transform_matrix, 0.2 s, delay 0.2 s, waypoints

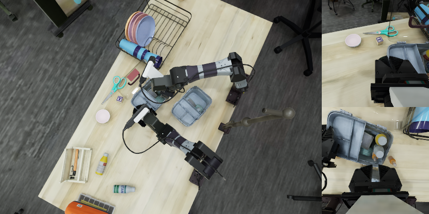R 354 -22 128, 18 0 -98, 8 -100 1, 21. L 458 130 93, 82 -24 -51, -28 -96 0, 4. Camera 239 257 1244, 9 -16 -98, -90 -45 -1
right matrix: 0.980 0.076 0.182 0.354 0.077 -0.997 0.003 -0.022 0.182 0.011 -0.983 0.128; gripper: 0.021
left matrix: 0.494 -0.279 0.823 0.458 -0.141 -0.960 -0.241 0.130 0.858 0.003 -0.514 0.093; gripper: 0.004

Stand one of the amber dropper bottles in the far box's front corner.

right matrix: 0.978 0.079 0.194 0.357 0.079 -0.997 0.008 -0.020 0.194 0.007 -0.981 0.159; gripper: 0.020
left matrix: 0.496 -0.278 0.823 0.458 -0.141 -0.961 -0.240 0.130 0.857 0.003 -0.515 0.093; gripper: 0.000
